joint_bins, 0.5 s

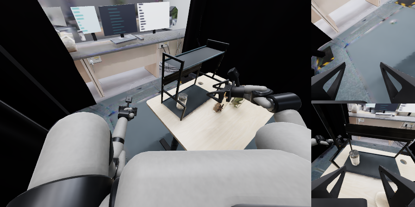R joints 21 43 41 -140 35 43 -59, 489 -246 197, 62 69 -39, 75 -66 1, 88. L joints 5 14 1 -97 -1 40 0, 598 286 -77, 75 15 -65, 0 -98 -22, 89. Torso joints 440. Base. Camera 62 60 536, 70 1 -71, -1 -100 -2

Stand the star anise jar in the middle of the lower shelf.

134 128 163 145 133 132 113 255 128 128 128 128 128 128 128 253 128 128 128 128
